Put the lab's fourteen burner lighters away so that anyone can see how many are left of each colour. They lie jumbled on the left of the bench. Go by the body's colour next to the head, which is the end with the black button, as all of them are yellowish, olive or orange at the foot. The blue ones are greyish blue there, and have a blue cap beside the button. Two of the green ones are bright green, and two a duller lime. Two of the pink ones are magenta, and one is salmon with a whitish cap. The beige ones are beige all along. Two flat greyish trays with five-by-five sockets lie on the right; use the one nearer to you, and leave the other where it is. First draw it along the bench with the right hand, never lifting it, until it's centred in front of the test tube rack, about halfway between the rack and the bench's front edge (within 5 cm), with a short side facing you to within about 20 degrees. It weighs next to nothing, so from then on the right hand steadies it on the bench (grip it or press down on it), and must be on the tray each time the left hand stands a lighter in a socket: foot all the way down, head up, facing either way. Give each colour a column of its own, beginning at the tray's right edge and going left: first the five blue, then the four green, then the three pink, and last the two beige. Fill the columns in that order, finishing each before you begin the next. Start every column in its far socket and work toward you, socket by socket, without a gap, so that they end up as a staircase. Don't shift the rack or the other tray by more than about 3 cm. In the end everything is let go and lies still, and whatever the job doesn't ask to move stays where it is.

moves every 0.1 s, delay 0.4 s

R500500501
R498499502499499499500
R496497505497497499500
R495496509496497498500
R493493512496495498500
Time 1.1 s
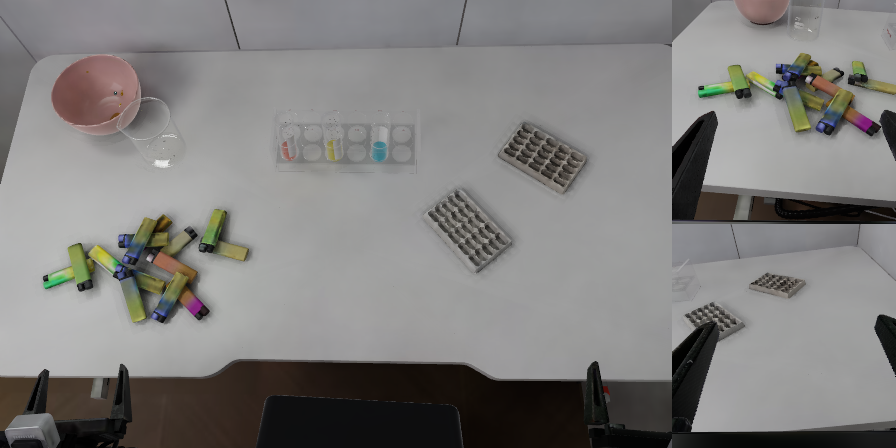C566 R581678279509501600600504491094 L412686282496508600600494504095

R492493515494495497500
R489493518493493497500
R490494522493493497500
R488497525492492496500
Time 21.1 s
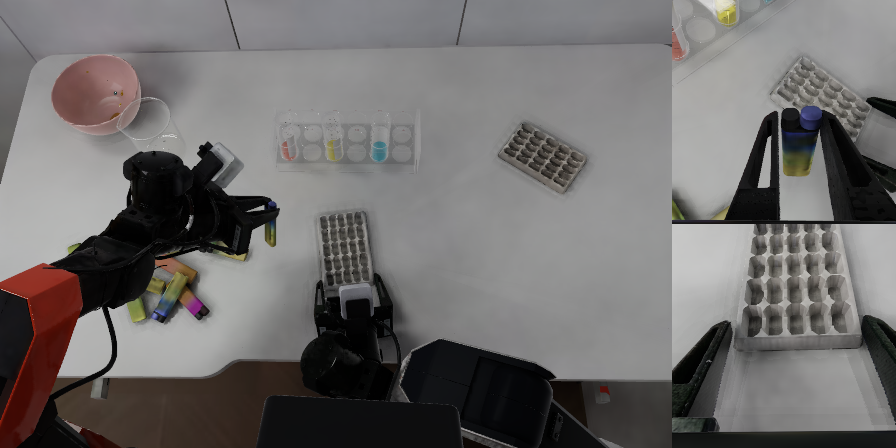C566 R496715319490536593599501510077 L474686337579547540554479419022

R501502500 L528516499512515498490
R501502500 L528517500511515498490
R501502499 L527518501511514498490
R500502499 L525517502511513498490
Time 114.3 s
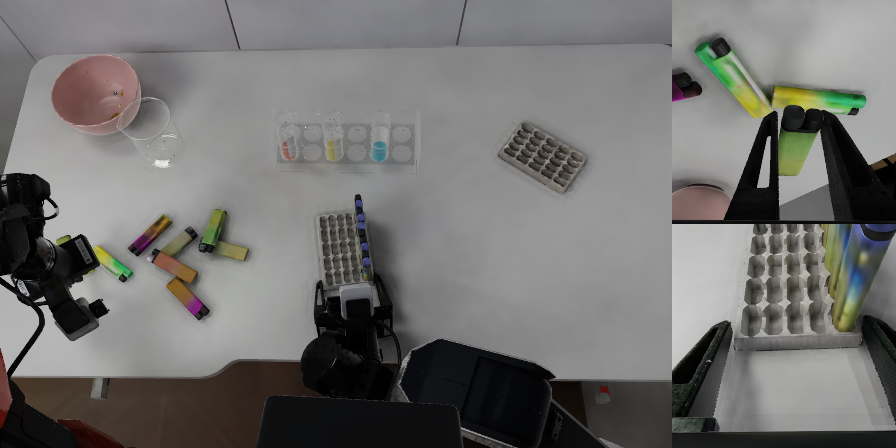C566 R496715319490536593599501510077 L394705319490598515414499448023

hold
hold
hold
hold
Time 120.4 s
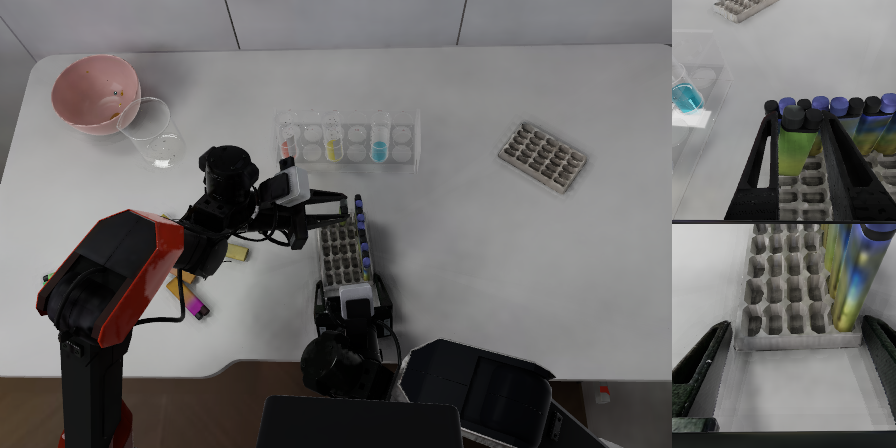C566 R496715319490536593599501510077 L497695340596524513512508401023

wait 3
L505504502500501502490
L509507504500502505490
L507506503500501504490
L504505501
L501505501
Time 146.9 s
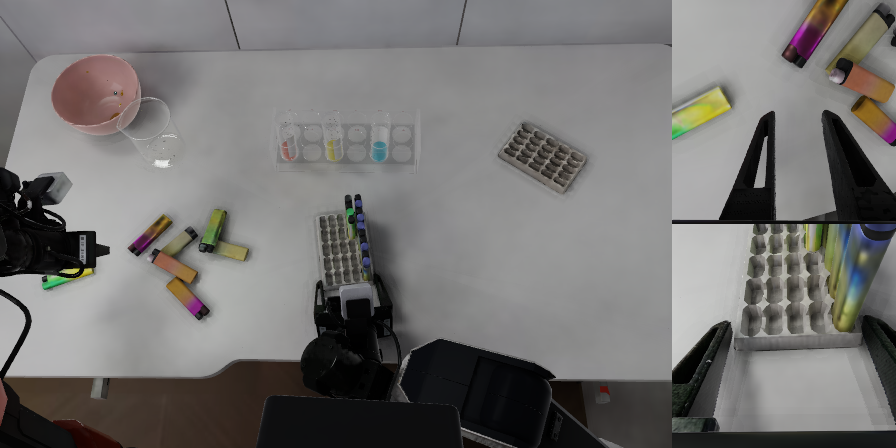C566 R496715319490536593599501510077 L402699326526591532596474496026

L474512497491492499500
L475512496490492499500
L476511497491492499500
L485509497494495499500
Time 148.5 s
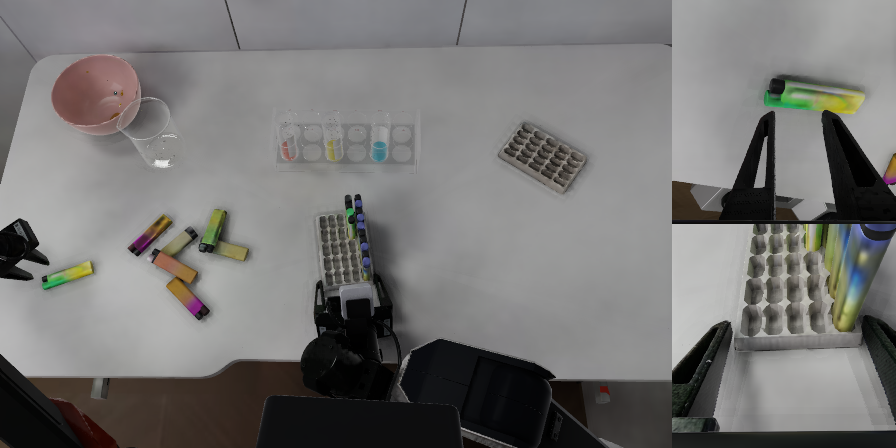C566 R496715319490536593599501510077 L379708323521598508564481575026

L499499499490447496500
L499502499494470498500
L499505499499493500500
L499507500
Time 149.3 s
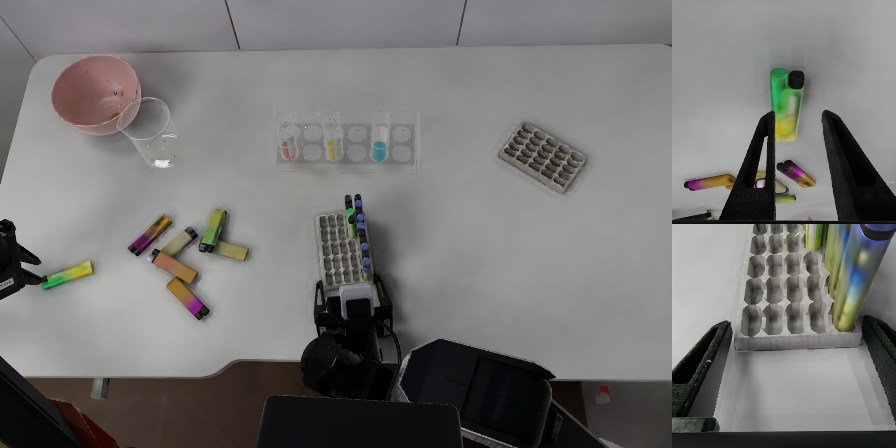C566 R496715319490536593599501510077 L378710323520598508464500593026

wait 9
L502506498500502500500
L504511496500504500500
L504513496
L503512498
L502511500
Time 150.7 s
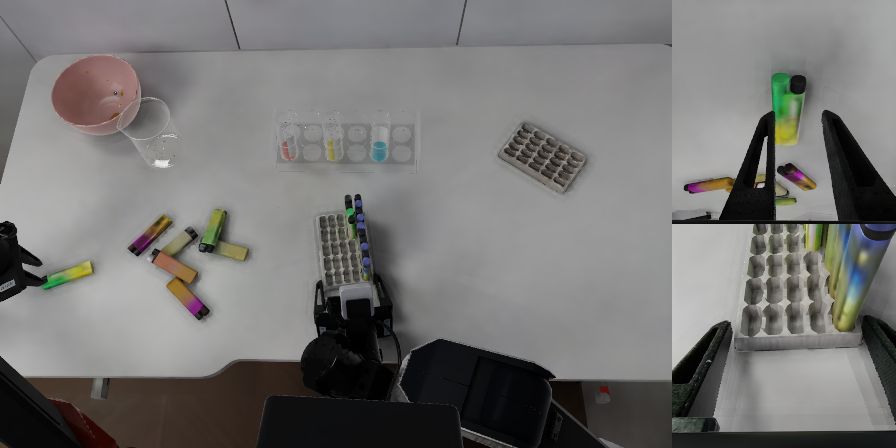C566 R496715319490536593599501510077 L378712322520598508465500594026

L502509500
L501507500
L501505500
L501503500499500499475
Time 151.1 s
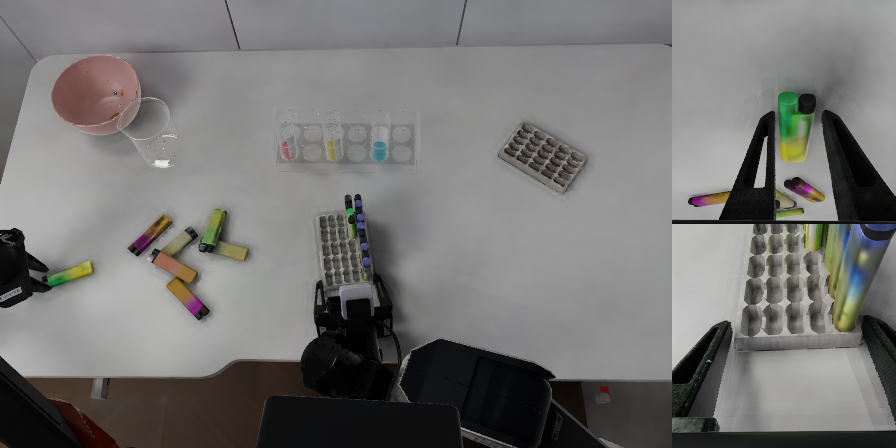C566 R496715319490536593599501510077 L379715322520598508466499594026

L501502500499500499475
L501502500499500499479
L502502500499500499479
L502502500499500500479
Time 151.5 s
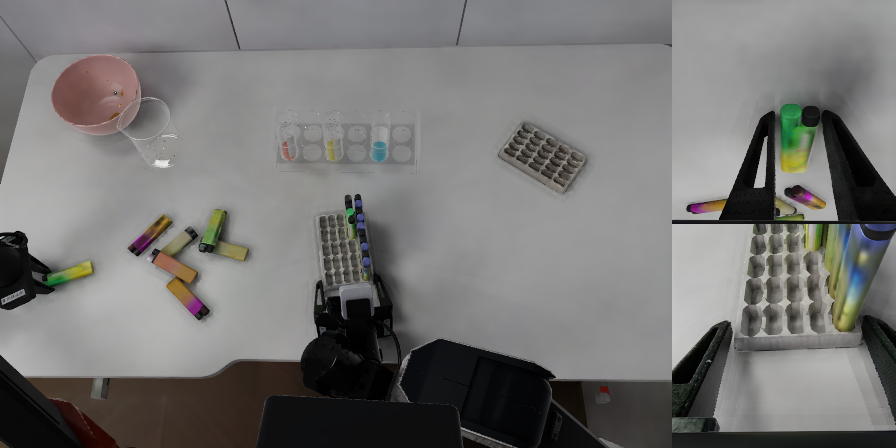C566 R496715319490536593599501510077 L379717321520598508466500594022

L501499501
L500497500
L501490500
L501483500
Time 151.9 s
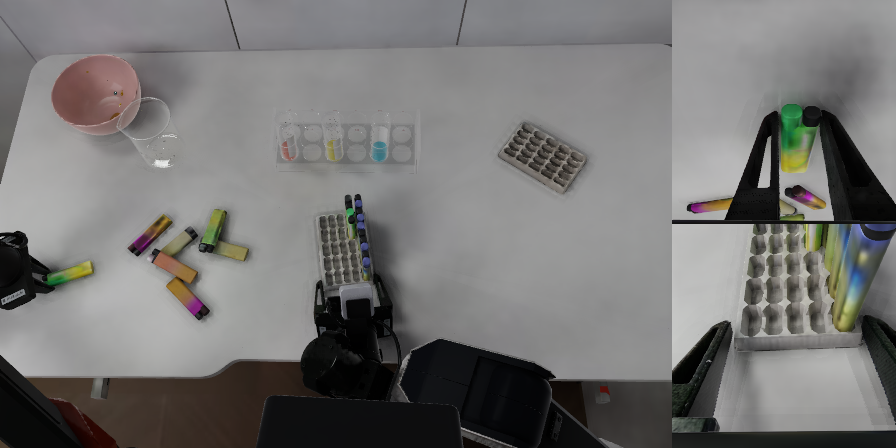C566 R496715319490536593599501510077 L379717321520598507466500594022

L499473502
L499466502
L498475503503500501490
L499487502503501501490
L500495501
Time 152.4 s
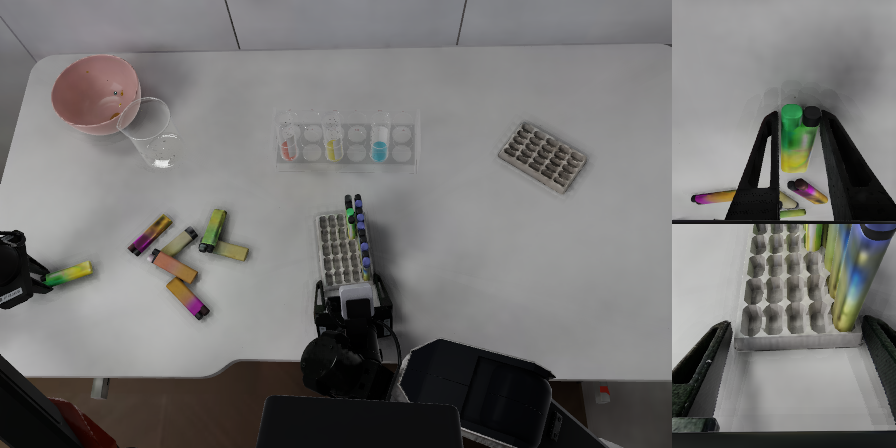C566 R496715319490536593599501510077 L379711321522597504466504594022

L500496501
L500496501
L500496501
L500497501
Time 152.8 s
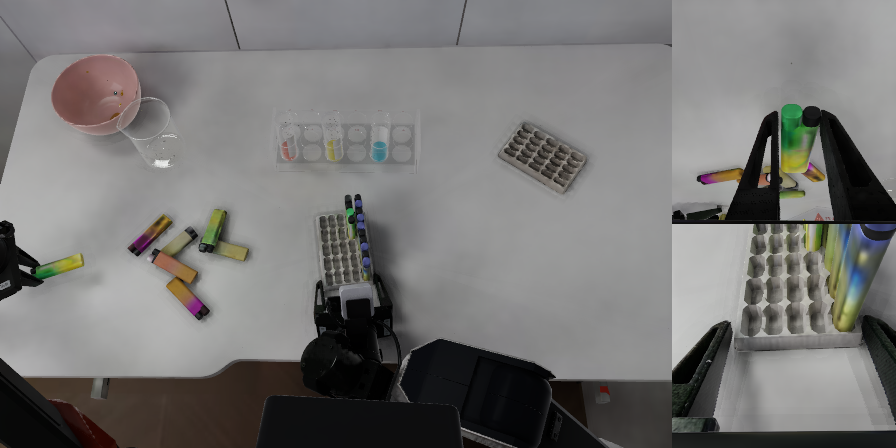C566 R496715319490536593599501510077 L379707321521598505467502594022

L500498500
hold
hold
hold
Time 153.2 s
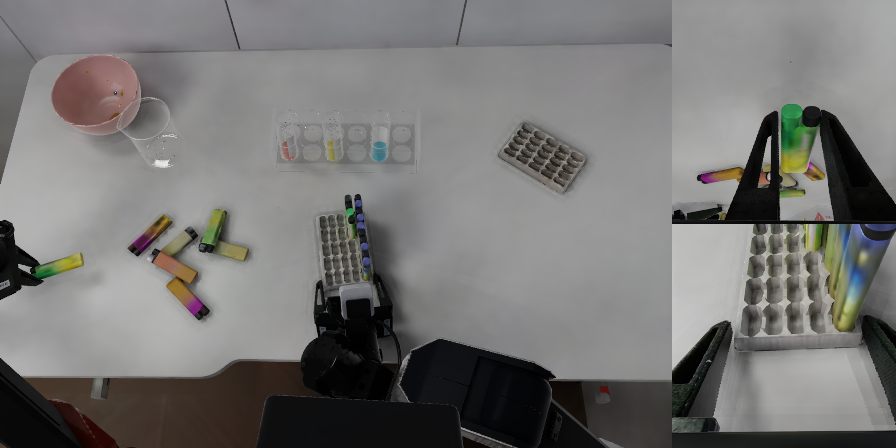C566 R496715319490536593599501510077 L379707321521598506467501594022

hold
hold
L500500500504522502490
L500500500509545504490
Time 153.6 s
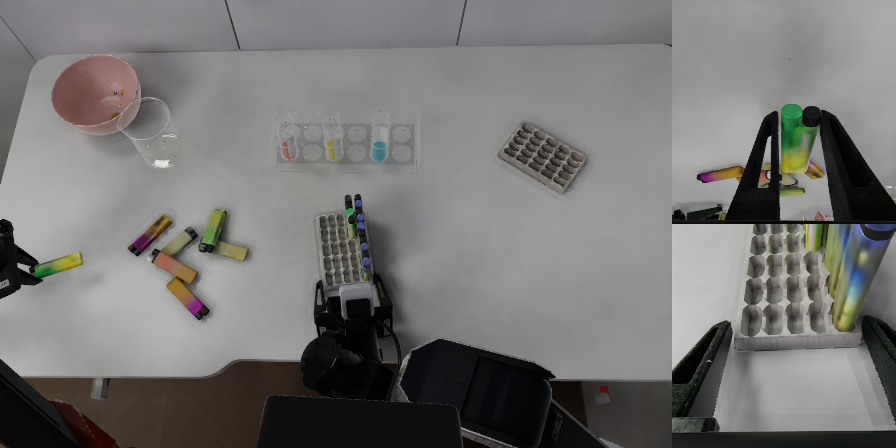C566 R496715319490536593599501510077 L379706321521598507467501594022

L500501500511552504490
L500501501511553504490
L508497502510534504490
L517494503509517502490
L527489501510514502490
L532486502512516502490
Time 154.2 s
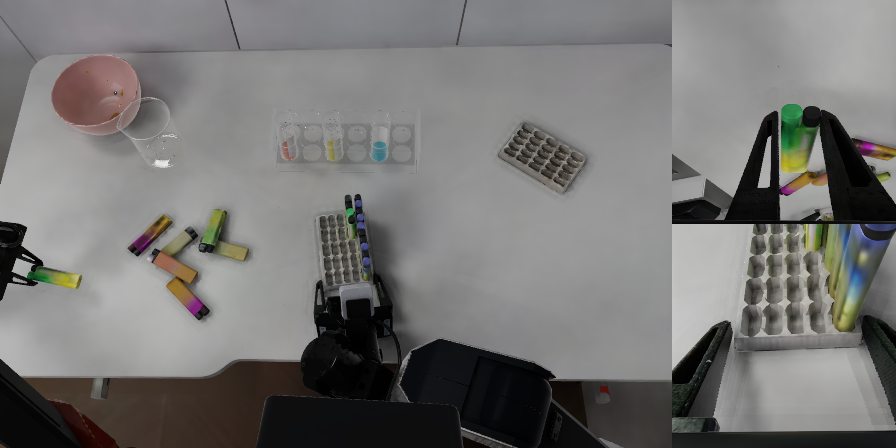C566 R496715319490536593599501510077 L379706321521598507539486591022

L535484503513517502490
L536483504513517502490
L536484503513517501490
L536485503513518501490
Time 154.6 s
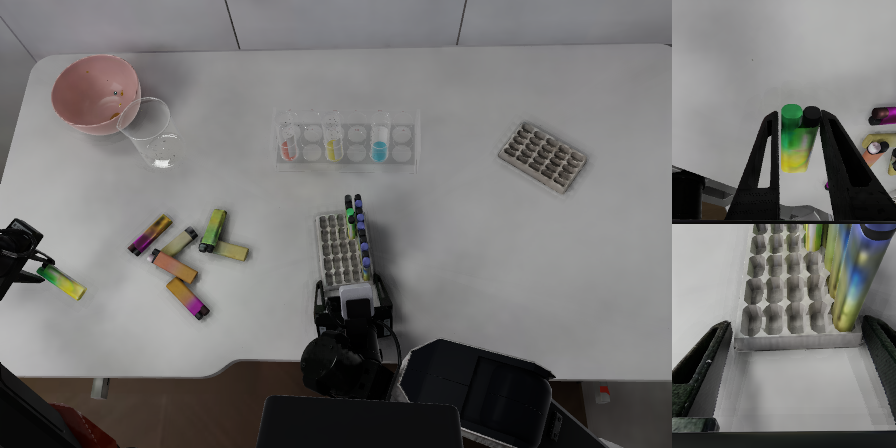C566 R496715319490536593599501510077 L388704322522596517560473576022

L535486502512517501490
L535487502512517501490
L534488502513517501490
L534489502513517501490
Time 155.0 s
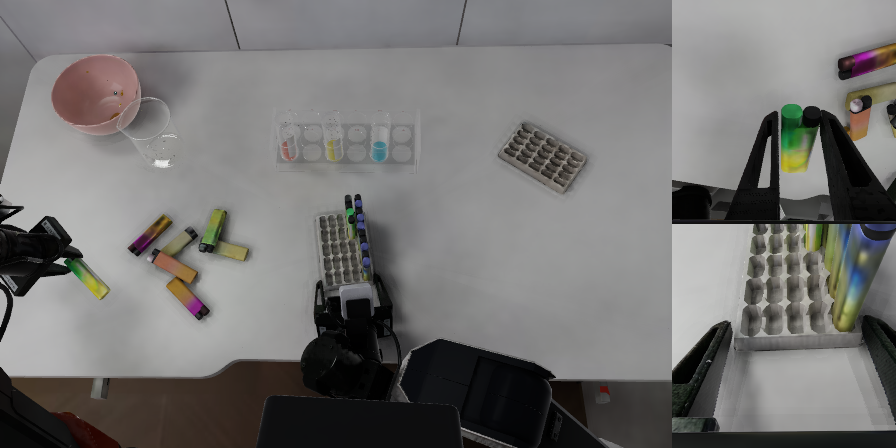C566 R496715319490536593599501510077 L399700323526593526573464558022

L534489501512517501490
L534490501512517501490
L534491501513517501490
L534492500513517500490
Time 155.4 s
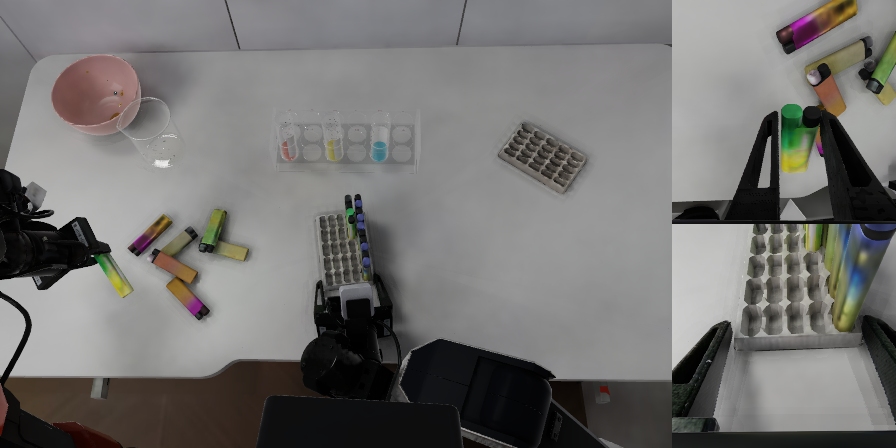C566 R496715319490536593599501510077 L411696324532588535583457534022

L534492500512517500490
L533493500512517500490
L534494500512518500490
L534496500512517500490
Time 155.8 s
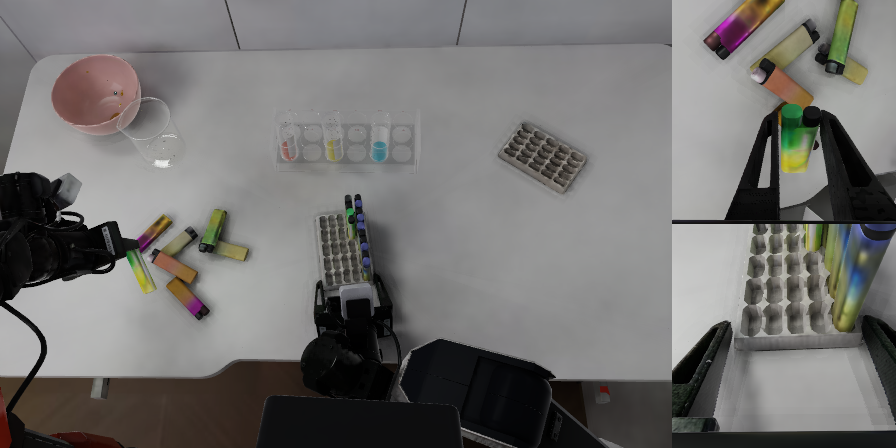C566 R496715319490536593599501510077 L422692325540582542588454508022

L534497500512517500490
L534498499512517499490
L534498499512517499490
L533499499512517499490
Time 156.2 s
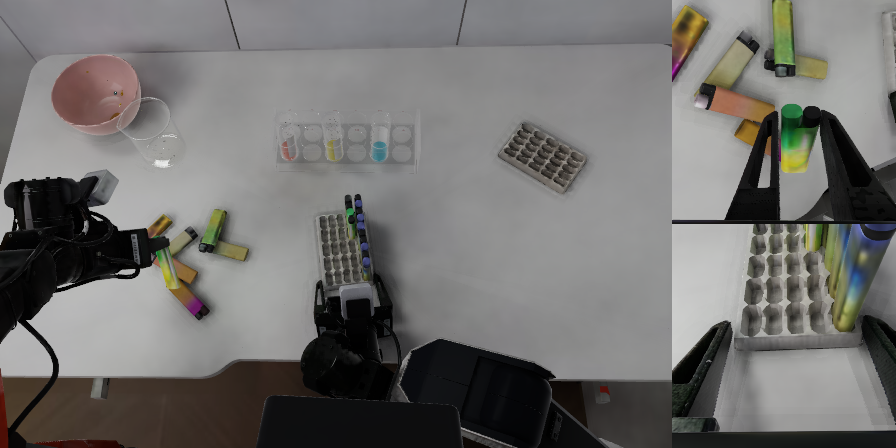C566 R496715319490536593599501510077 L434690326549574545587455480022

L534500499512517499490
L533502499512517499490
L534504499511517499490
L534506499511516499490
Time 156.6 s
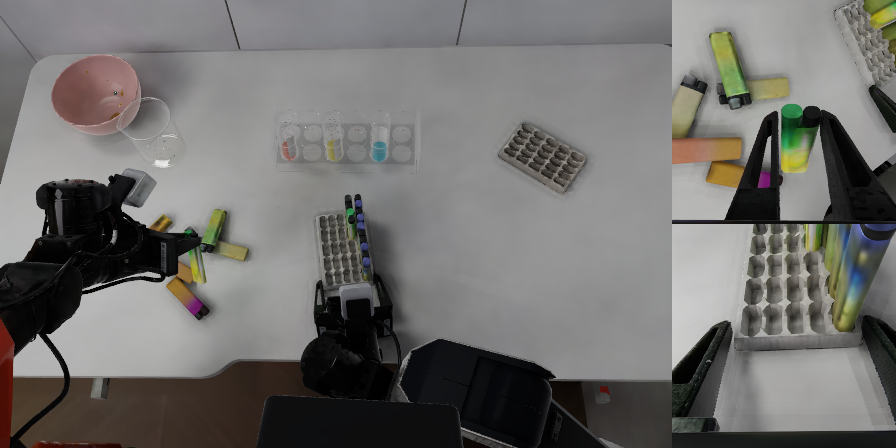C566 R496715319490536593599501510077 L447688327561564546578461451022

L534507499511516499490
L534508498511517499490
L534508499511516498490
L534509499510516498490
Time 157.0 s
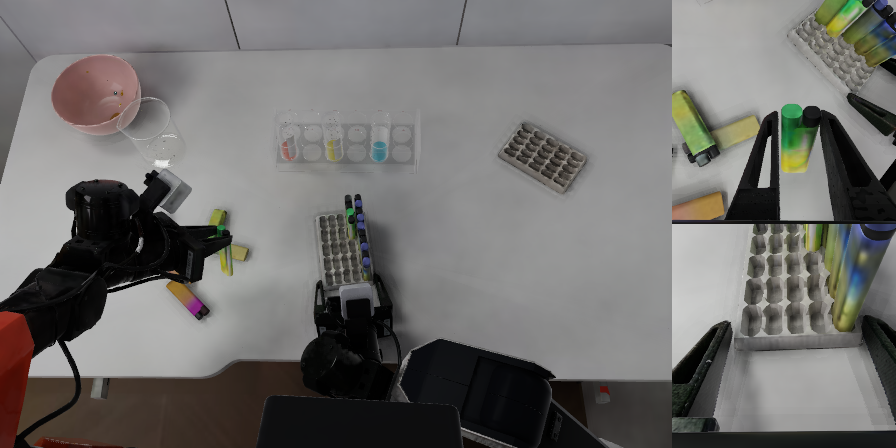C566 R496715319490536593599501510077 L457687328571555544566470431022

L534511498510516498490
L534512498510516498490
L534513498510516498490
L534513498510516498490
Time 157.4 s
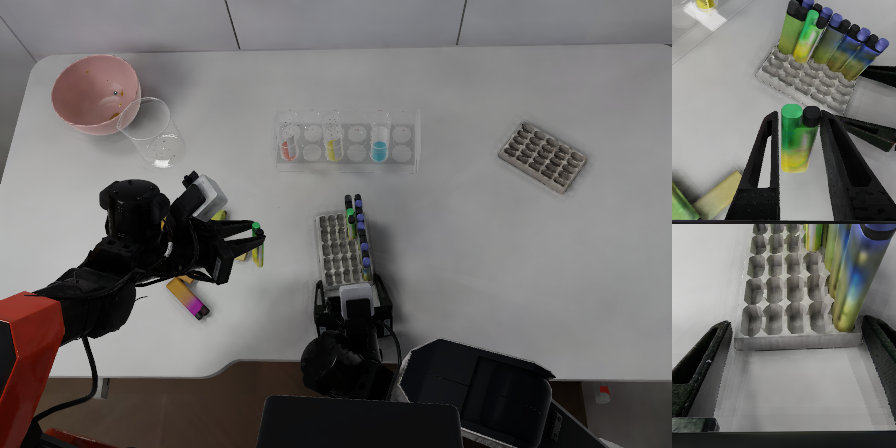C566 R496715319490536593599501510077 L469687328581545538549484414022

L534514499510515498490
L532513500510514497490
L523513500506510498490
L518514500504508499490
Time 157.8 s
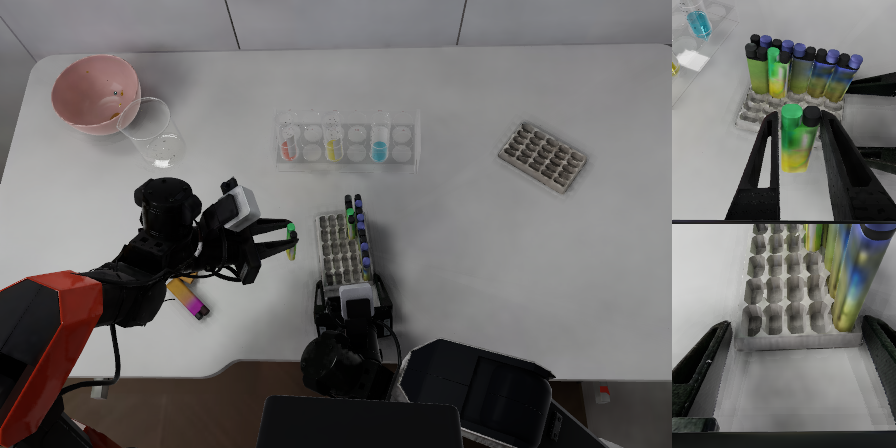C566 R496715319490536593599501510077 L481688327590535527529499404022

L517511501505507499490
L516510501505507499490
L514509500503506499490
L511510501501503500490
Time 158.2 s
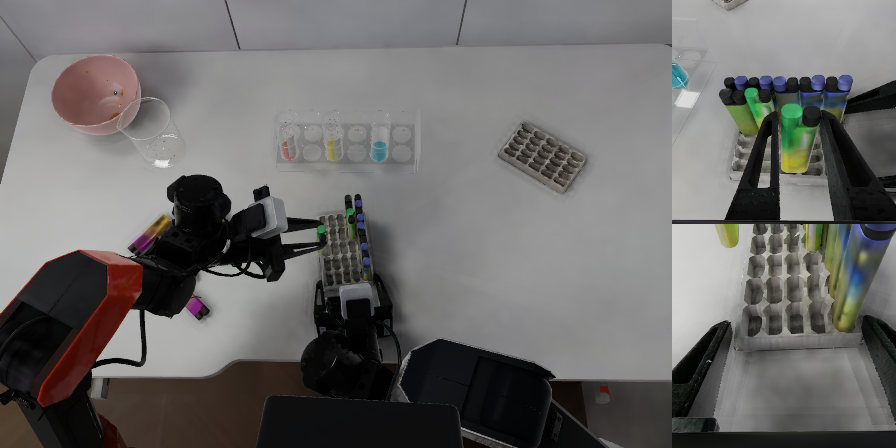C566 R496715319490536593599501510077 L489690328594529517515511402022

L509510501
L508509501
L508509501
L508508501
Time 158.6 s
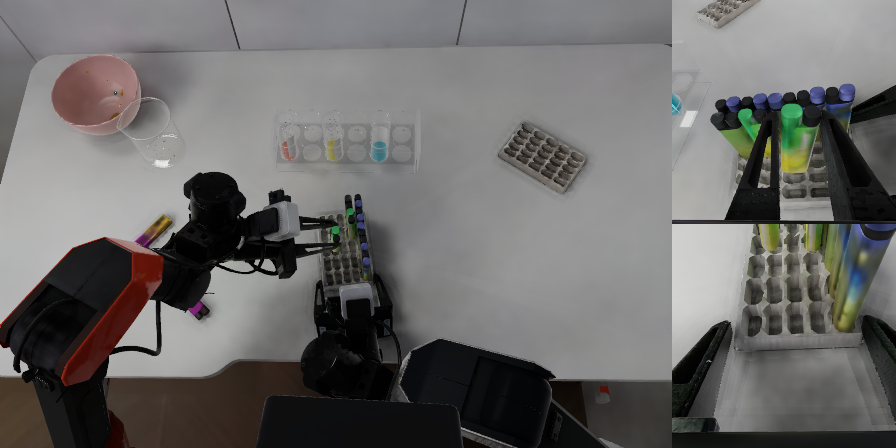C566 R496715319490536593599501510077 L494692328596526513509516402022

L506507500
L504504500
L503503500
L503502500
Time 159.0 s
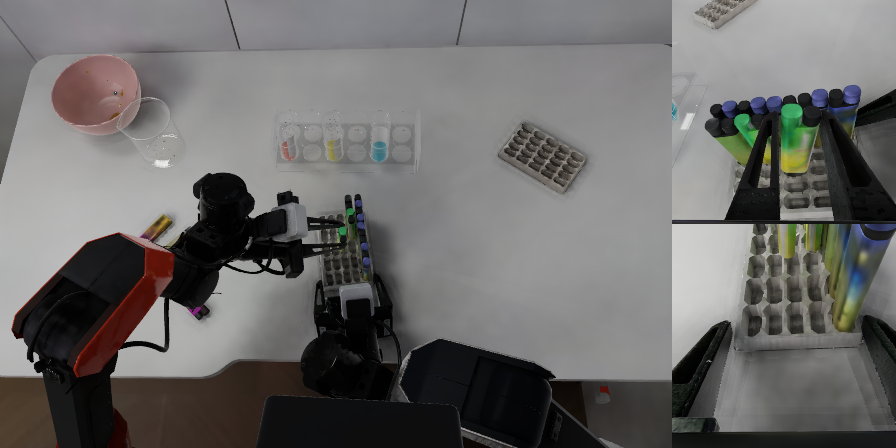C566 R496715319490536593599501510077 L496694329596526512508517402022

L502503500
L502503499
L502502500
L501501500
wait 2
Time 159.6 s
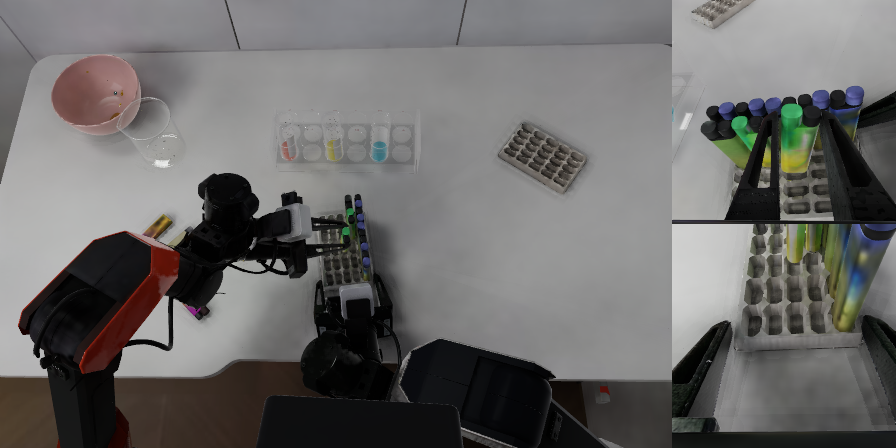C566 R496715319490536593599501510077 L497695329596526512508517402022

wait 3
L505503501500501501490
L509506503500501503490
L508506502
L504505500
L501505500
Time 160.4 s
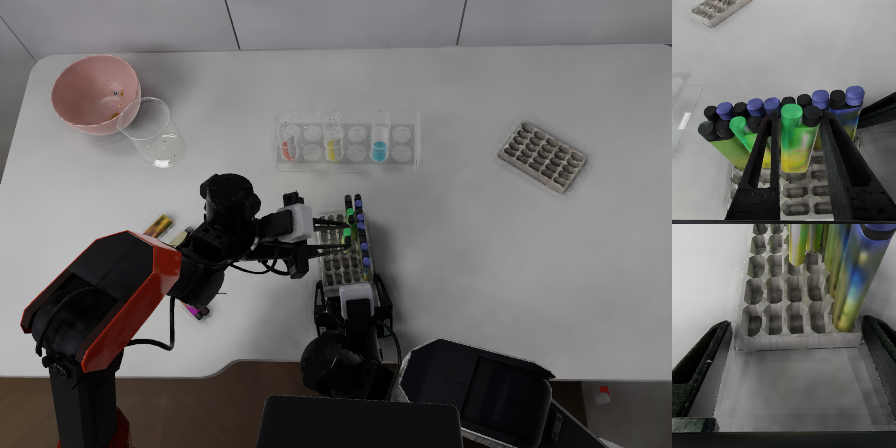C566 R496715319490536593599501510077 L497695329596527512508516402022

L500505500
L500505500
L501505500
L501505499
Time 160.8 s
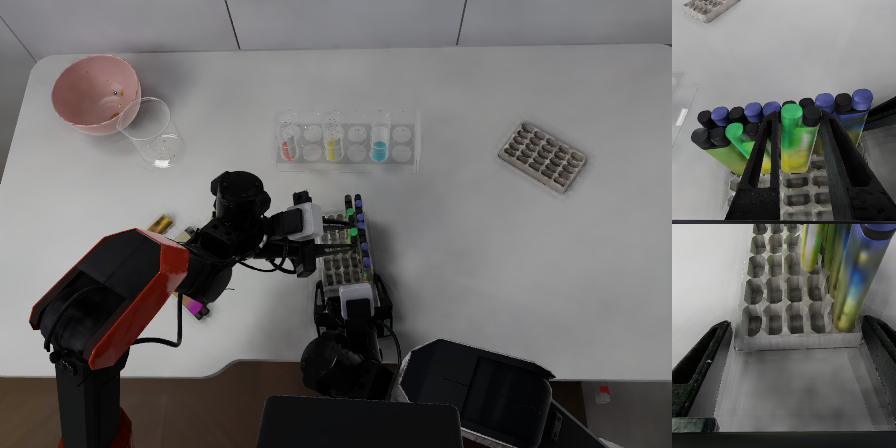C566 R496715319490536593599501510077 L499697330595529511507516402022

L501505499
L501505498499500500490
L500505498498499499490
L499505497497500498490
